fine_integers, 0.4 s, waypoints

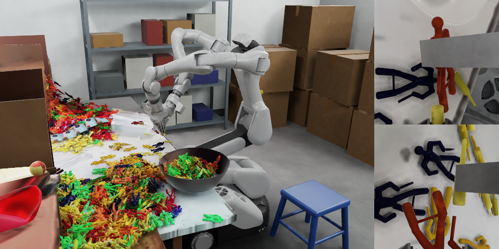R 471 -143 89, 61 31 -73, 57 48 67, 38. L 455 -75 97, -26 -30 -92, -84 -40 37, 7. Camera 975 1743 833, -33 -88 -34, -94 35 0
47076,-14265,8858,11562,23005,8143,3758,45507,-7476,9695,23361,-14171,-950,716

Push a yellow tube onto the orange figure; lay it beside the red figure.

47106,-14232,8902,11556,23006,8154,3046,45848,-8250,9574,23423,-14291,-1094,63
